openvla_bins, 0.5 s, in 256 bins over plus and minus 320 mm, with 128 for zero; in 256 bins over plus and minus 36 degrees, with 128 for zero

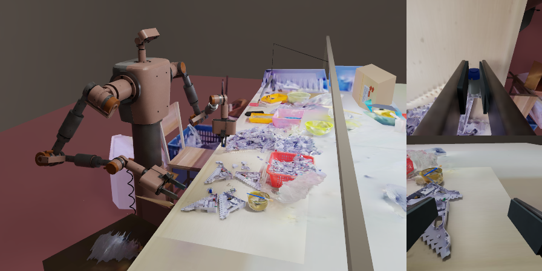R -107 241 1565, 88 44 -18, -35 33 -88, 78. L 127 57 2242, 0 94 34, -97 -8 23, 11. Camera 895, 0 -94 -34

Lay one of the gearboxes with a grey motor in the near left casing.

128 128 128 128 128 128 255 128 127 123 128 140 133 0
